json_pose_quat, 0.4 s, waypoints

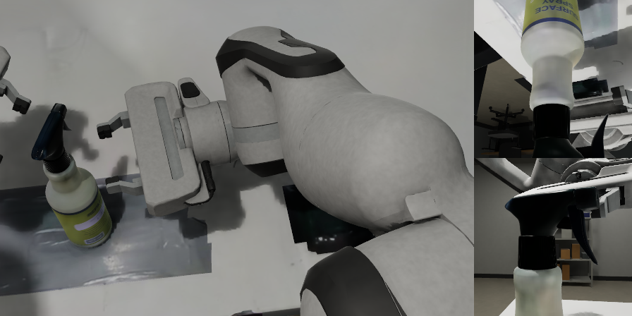R 677 75 160, -9 100 0, 100 9 1, 78. L 679 187 242, -32 -82 -48, 93 -37 2, 72. Camera 162 -42 856, 57 -6 -82, -16 -99 -4
{"right": {"position": [0.677, 0.075, 0.160], "rotation": [0.521, -0.475, -0.523, -0.480], "gripper": 0.078}, "left": {"position": [0.679, 0.187, 0.242], "rotation": [0.291, 0.716, 0.479, -0.416], "gripper": 0.072}}

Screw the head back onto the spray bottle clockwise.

{"right": {"position": [0.671, 0.060, 0.186], "rotation": [0.522, -0.480, -0.520, -0.476]}, "left": {"position": [0.687, 0.194, 0.263], "rotation": [0.282, 0.714, 0.488, -0.415], "gripper": 0.071}}
